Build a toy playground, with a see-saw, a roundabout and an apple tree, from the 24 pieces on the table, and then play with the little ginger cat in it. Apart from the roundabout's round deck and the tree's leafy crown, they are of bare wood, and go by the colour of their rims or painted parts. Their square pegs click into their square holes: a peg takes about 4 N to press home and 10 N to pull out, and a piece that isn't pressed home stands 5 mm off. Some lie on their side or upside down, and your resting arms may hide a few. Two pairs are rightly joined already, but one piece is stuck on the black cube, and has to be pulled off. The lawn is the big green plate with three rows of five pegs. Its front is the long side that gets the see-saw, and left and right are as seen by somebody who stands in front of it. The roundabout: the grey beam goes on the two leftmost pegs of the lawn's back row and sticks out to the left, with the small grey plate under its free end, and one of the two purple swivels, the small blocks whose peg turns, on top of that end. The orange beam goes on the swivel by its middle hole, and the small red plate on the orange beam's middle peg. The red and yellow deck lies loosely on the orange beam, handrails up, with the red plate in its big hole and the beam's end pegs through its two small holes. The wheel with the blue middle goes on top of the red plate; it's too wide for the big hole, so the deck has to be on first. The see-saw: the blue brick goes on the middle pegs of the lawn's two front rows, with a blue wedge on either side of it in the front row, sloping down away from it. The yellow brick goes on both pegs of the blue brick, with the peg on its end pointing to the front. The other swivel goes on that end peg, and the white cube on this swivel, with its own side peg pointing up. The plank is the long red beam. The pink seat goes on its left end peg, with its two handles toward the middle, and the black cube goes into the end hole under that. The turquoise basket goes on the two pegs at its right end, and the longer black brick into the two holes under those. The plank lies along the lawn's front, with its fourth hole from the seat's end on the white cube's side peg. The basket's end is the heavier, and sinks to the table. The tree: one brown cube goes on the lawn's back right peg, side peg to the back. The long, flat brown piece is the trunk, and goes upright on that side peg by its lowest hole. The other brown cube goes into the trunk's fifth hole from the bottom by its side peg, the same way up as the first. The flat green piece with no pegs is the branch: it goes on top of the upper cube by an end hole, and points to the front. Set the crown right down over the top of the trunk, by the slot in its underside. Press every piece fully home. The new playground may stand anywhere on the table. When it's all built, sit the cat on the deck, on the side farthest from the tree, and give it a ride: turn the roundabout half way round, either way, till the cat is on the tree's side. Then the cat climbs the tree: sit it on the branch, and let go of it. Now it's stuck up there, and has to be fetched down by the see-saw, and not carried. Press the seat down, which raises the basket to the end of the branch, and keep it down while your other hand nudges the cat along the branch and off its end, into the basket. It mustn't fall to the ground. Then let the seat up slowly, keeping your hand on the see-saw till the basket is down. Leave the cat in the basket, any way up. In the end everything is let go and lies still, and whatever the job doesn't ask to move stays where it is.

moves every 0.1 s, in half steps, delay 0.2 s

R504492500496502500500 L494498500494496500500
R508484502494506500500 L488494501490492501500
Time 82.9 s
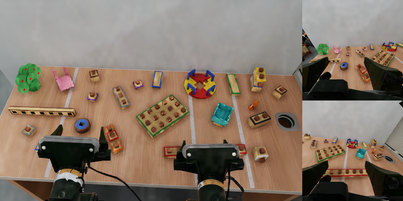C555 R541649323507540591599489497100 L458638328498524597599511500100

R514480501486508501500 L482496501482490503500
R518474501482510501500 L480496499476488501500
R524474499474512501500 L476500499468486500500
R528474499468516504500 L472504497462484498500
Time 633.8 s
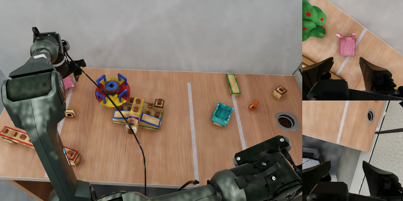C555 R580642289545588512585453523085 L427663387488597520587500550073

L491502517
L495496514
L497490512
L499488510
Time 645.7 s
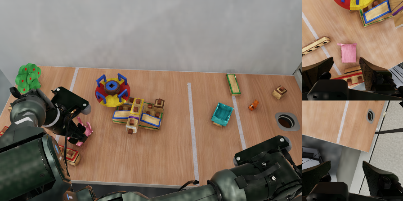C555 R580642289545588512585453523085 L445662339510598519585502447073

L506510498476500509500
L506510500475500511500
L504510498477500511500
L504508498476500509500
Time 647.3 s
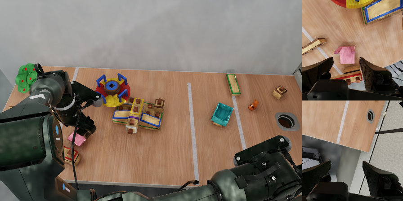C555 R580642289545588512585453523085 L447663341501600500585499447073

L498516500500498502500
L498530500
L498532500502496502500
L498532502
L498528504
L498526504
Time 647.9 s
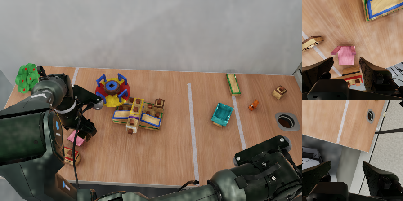C555 R580642289545588512585453523085 L446668340500600498586499449073

L498522504
L500518502
L500516502
L500518502
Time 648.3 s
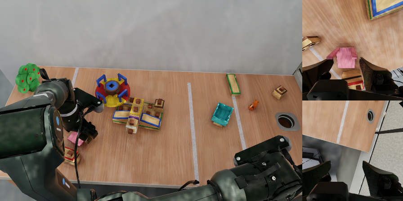C555 R580642289545588512585453523085 L446671340500600499586499449073

L500518502
L500512502
L500508502
L500504502502500500460
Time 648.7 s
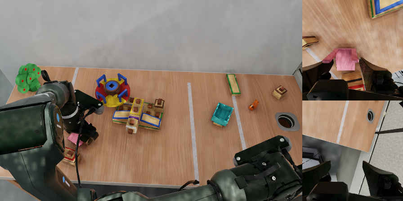C555 R580642289545588512585453523085 L446673340500600499586499449073

L500504502502500500460
L500502502502500500460
L500502502502502500460
L500502502502502500460
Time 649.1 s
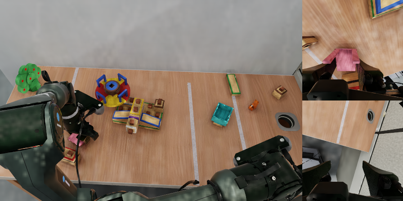C555 R580642289545588512585453523085 L446673340500600499586499449051

L500502502502502500460
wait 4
L498478502
L498456502500504500490
L498444502500510500490
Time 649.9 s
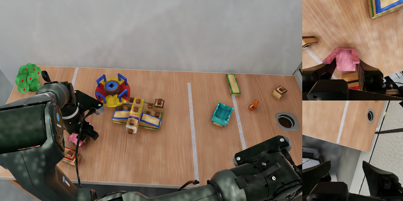C555 R580642289545588512585453523085 L446673340500600499586499448051

L496438504500516500490
L496444502498526500490
L494448500498534500490
L492454498498540500490
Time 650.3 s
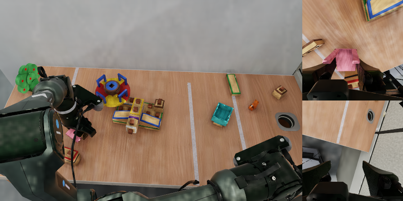C555 R580642289545588512585453523085 L446666342500600500581500441051

L492460498498546500490
L492466498498548500490
L492472498498548500490
L490478501500548500490
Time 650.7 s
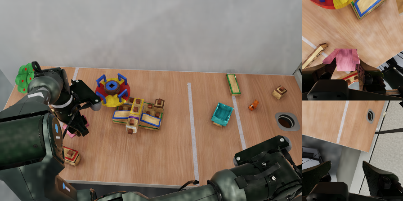C555 R580642289545588512585453523085 L445661342500600500564500423051

L490482501500548502490
L490488503500548502490
L490492503500548502490
L488500505500548502490
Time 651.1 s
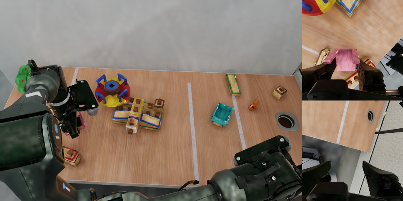C555 R580642289545588512585453523085 L443660343500600500541500409051

L488508505500548502490
L488518505498544500490
L490528503498542500490
L492536498498532500490
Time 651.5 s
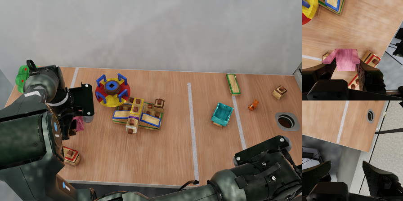C555 R580642289545588512585453523085 L442662344500600500515500401051

L494536496498524500490
L496528496498516500490
L498522496498508500490
L498520496
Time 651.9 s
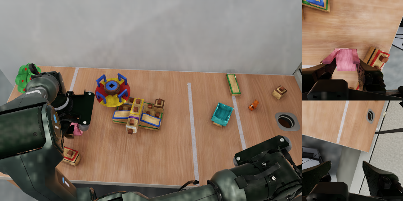C555 R580642289545588512585453523085 L441668344500600500499500400051

L498518496
L498518496
L498512496
L500512496
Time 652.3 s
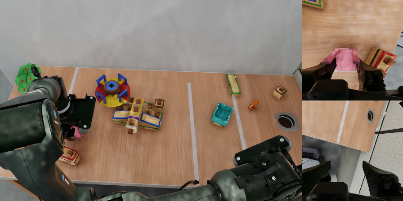C555 R580642289545588512585453523085 L441671344500600500497500400051

L500512496
L500508496
L500504496
L500502496
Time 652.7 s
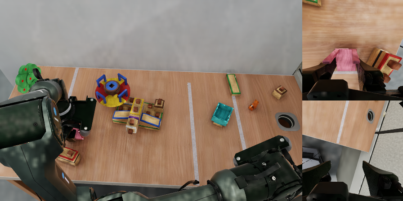C555 R580642289545588512585453523085 L441673344500600500497500400051

L500500496
L500500496
L500502496
L500502496
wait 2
L500500498498500500515
L500500498500500500515
L498500498500500500513
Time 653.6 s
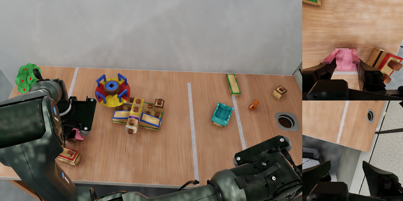C555 R580642289545588512585453523085 L441673344500600500497500400052

L498498500
hold
L500496502
hold
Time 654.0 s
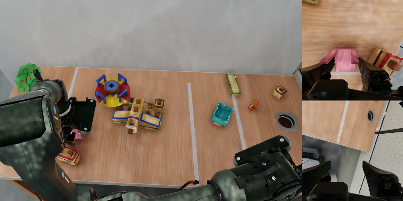C555 R580642289545588512585453523085 L441674343500600499497499400065

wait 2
L500474502
L502450502
L500432500
L500426500502498502500
L498428496508490506509
L494432494515482509509
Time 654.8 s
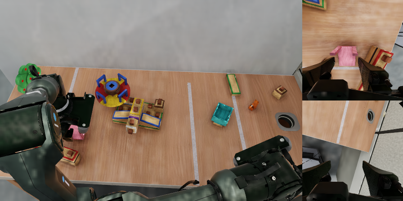C555 R580642289545588512585453523085 L441665344499600501497501400065

L490436493518470509500
L490438493518464509500
L489446489518458507500
L489452487516456507500
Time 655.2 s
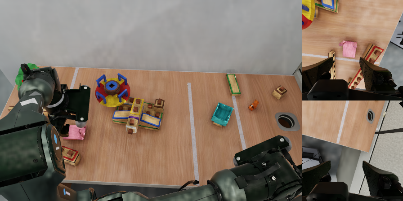C555 R580642289545588512585453523085 L439655343493599511510512401073

L491458486516454505500
L493462484514454503500
L495466484514454501500
L495470484514454499500
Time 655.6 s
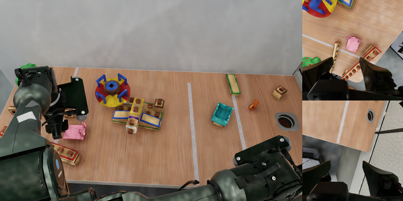C555 R580642289545588512585453523085 L436647342485597519533523408073

L495472486514454499500
L497474486514454499500
L497476488514454497500
L497478488514454495500
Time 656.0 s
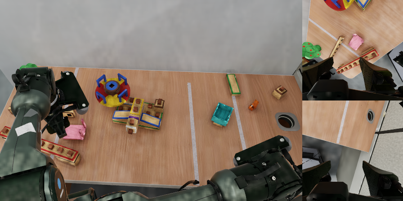C555 R580642289545588512585453523085 L435643340480595522555530422073

L497480488516454495500
L499480490516454495500
L500482492516454495500
L500484492516452493500
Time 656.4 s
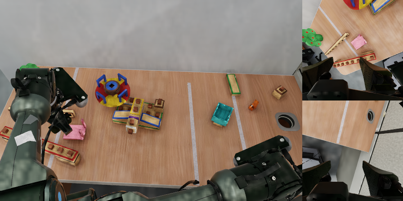C555 R580642289545588512585453523085 L434639338475594525573535441073

L500484492516452493500
L502486492516454491500
L502486494516454491500
L502488496516454491500
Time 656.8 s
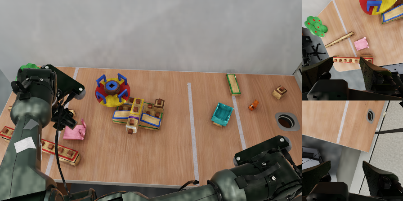C555 R580642289545588512585453523085 L434637337472592526586536465073

L502488498518454491500
L502488498518454491500
L504490500518454491500
L504492500515454489500
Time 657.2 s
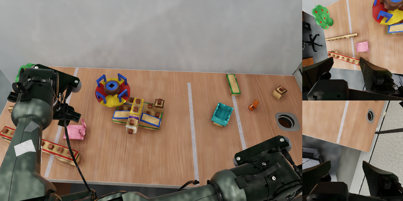C555 R580642289545588512585453523085 L434636337469592526594534491073

L504494502515454489500
L504494502515454489500
L506496506515454489500
L506500506515454487500
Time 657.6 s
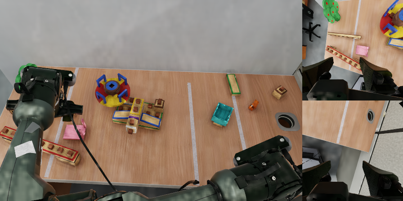C555 R580642289545588512585453523085 L434636336468591526594528518073

L508502508513454487500
L509506510513454487500
L511508509511454487500
L511510509511454487500
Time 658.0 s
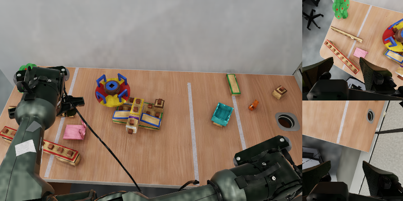C555 R580642289545588512585453523085 L435637337467591525588520543073

L513512511511454487500
L513514511509454487500
L515516513509454487500
L515518515509454487500
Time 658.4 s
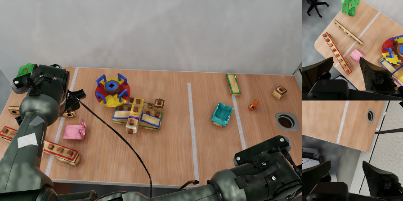C555 R580642289545588512585453523085 L437639338468592522575511565073

L519522515507452488500
L521524517507452488500
L523528517507452488500
L523532517507454488500
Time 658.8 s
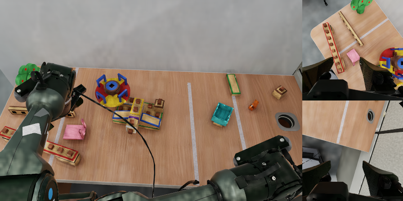C555 R580642289545588512585453523085 L440643339468593517556504583073

L527536517505454488500
L529542517503452488500
L531548514501454488500
L531548512501458490500
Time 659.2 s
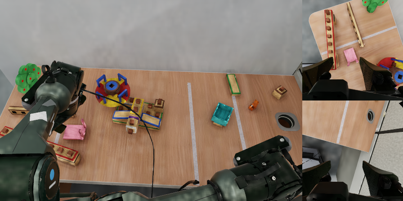C555 R580642289545588512585453523085 L443649341470595511533500595073

L524536509502470492500
L520534505500476494500
L518532503498482494500
L518532501498484494500
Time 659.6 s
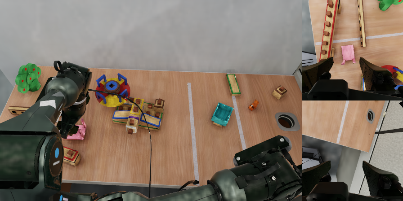C555 R580642289545588512585453523085 L446655342471596506514498599073

L516526501498486494500
L512524499498490496500
L510522499498492498500
L510524499498494498500
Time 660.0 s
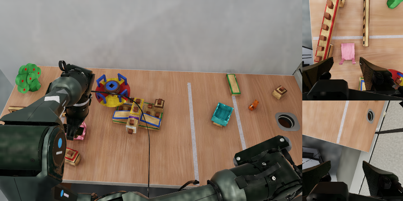C555 R580642289545588512585453523085 L447659343473596503506499600073

L508524500498494498500
L506518500
L506510500
L506506500
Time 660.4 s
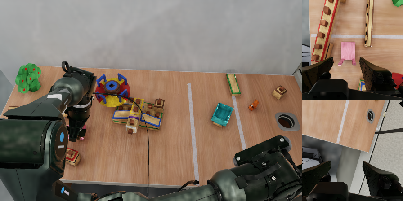C555 R580642289545588512585453523085 L448662342473596501503500600073

L506504500
L506504500
L506506500
L504504500
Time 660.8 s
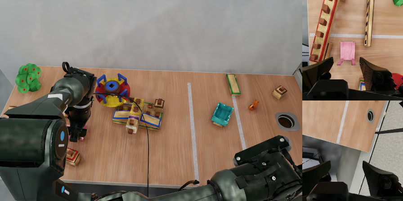C555 R580642289545588512585453523085 L448662343473596502503499600073

hold
hold
hold
L498516500
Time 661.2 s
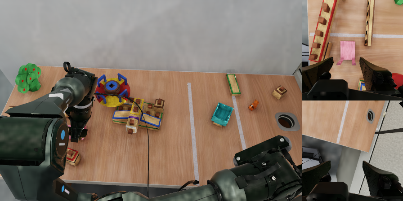C555 R580642289545588512585453523085 L448663343473596501503500600073

L494528500
L492530500500502500500
L490528503
L486522503
L484520501
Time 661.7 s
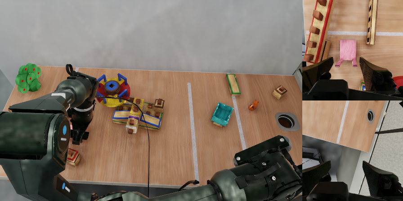C555 R580642289545588512585453523085 L449667343475597501504500600073

L484516501
L486512501
L488512501
L488514501
